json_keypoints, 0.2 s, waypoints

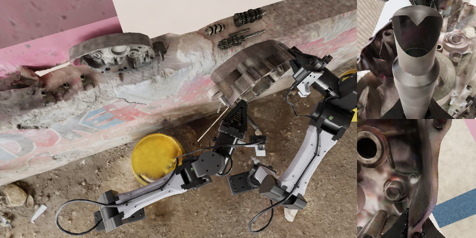R 293 -354 546, 88 48 2, 22 -45 86, 9. L 189 -186 511, 74 -61 27, 21 -17 -96, 11. Camera -10 44 1120, 32 -8 -95, -25 -97 0
{"right": {"points": [187.6, -410.9, 542.9, 289.6, -346.9, 533.0, 296.2, -360.2, 558.4]}, "left": {"points": [99.4, -112.8, 478.3, 191.9, -188.8, 495.5, 185.5, -183.5, 525.5]}}

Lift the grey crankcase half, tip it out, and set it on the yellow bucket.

{"right": {"points": [149.6, -393.5, 609.2, 255.6, -336.6, 614.4, 256.9, -344.1, 632.9]}, "left": {"points": [106.3, -103.3, 506.8, 188.7, -179.1, 551.1, 182.0, -173.3, 569.0]}}
